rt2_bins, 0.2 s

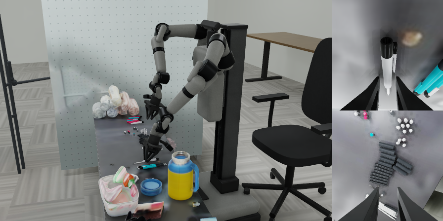R 341 -26 124, 29 -11 -95, -95 -18 -27, 23. L 442 244 15, 38 1 -93, -1 100 1, 20. Camera 856 1708 826, -31 -89 -34, -94 33 0

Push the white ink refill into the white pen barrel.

0 128 128 128 128 128 128 187 124 127 142 128 128 128 194
